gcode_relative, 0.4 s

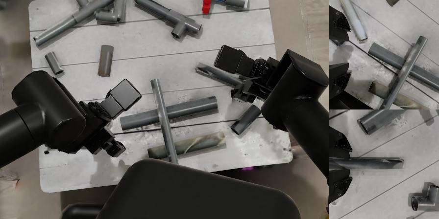R 424 -148 19, 18 22 -96, 93 -37 9, 19. L 281 162 92, 9 -12 -99, -74 -67 2, 41. Camera 119 29 1308, 18 0 -98, 2 -100 0

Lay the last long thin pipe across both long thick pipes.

T1 G91 G1 X0.6 Y-0.7 Z-0.2 A-0.1 B-0.1 C0.0 S9.1
T2 G91 G1 X-7.3 Y73.1 Z-18.9 A-0.2 B0.1 C-33.4 S47.8
